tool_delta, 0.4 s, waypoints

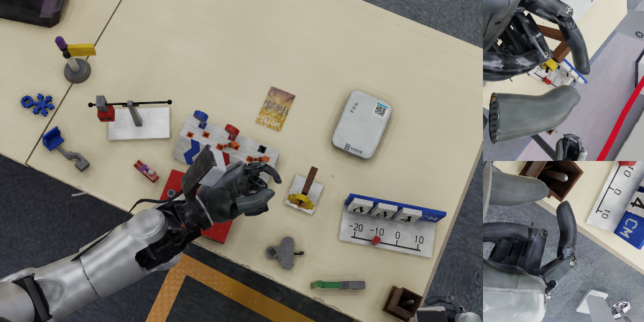R 309 1119 67, -63 65 43, 42 -18 89, 11, tips -37 153 33, -10 162 82, -19 121 31, -40 123 35, -59 115 34. L 50 996 247, 88 -34 -33, -44 -37 -82, 19, tips 45 -121 84, 40 -147 118, 16 -111 61, -1 -116 67, -23 -112 66. Camera 1228, 0 96 28, 100 0 0

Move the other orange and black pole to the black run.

R500500500500500500503t500500500i500500500 L494482481485448517505t500500500i500501500
